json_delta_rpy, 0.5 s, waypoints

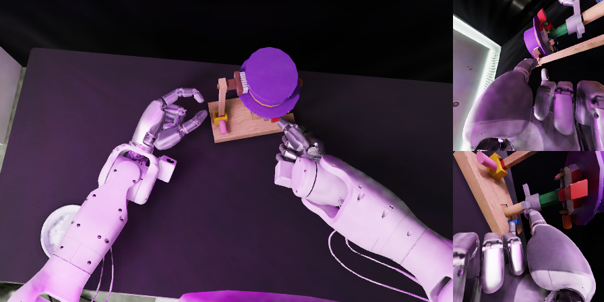R 555 -30 78, 57 79 -21, -15 36 92, 35, tips -49 -73 200, -45 -117 200, -24 -78 97, -4 -79 90, 16 -86 80. L 530 134 189, 33 -94 8, 93 31 -17, 21, tips -42 85 193, -41 113 193, -24 82 99, -5 83 92, 16 87 82. Camera 238 50 953, 26 3 -97, 11 -99 0

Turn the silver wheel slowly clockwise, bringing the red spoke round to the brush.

{"right": {"position": {"x": -5.9, "y": -3.1, "z": 0.8}, "rotation": {"roll": 0.1, "pitch": 0.0, "yaw": 0.1}, "grip": 0.39, "thumb": {"thumb_x": 0.1, "thumb_y": -0.3, "thumb_z": -0.1}, "index": {"index_x": 0.2, "index_y": 0.4, "index_z": -0.1}}, "left": {"position": {"x": 0.1, "y": 0.1, "z": 0.0}, "grip": 0.23, "thumb": {"thumb_x": 0.3, "thumb_y": 0.7, "thumb_z": -0.3}, "index": {"index_x": 0.1, "index_y": -0.2, "index_z": -0.1}, "middle": {"middle_x": 0.0, "middle_y": 0.1, "middle_z": -0.1}, "ring": {"ring_x": 0.0, "ring_y": 0.1, "ring_z": -0.1}}}
